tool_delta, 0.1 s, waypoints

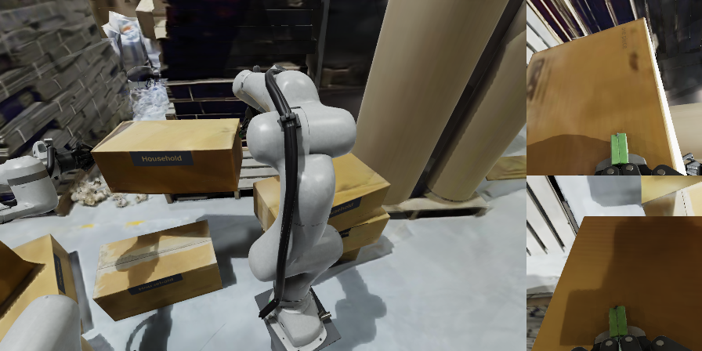R -100 596 964, -49 85 18, -5 18 -98, 1. L -664 609 860, 53 24 81, 23 -96 13, 0. Camera 1403, 0 65 76, 100 1 0

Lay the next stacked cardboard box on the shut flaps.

R486503519504499505499 L498490493499493501499
